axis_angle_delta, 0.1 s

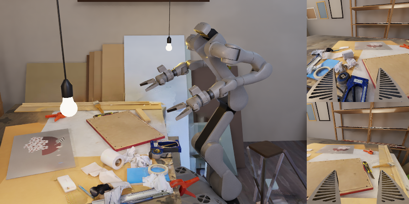R 341 -266 221, 94 -1 -35, 0 -100 2, 119. L 339 259 207, 93 0 -37, -1 -100 -1, 119. Camera 982 1685 855, -32 -88 -34, -94 34 0

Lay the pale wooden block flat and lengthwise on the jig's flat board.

right position: 0.0 -0.1 -0.5; rotation: -0.24 0.12 0.96 3.8; gripper: 10.5
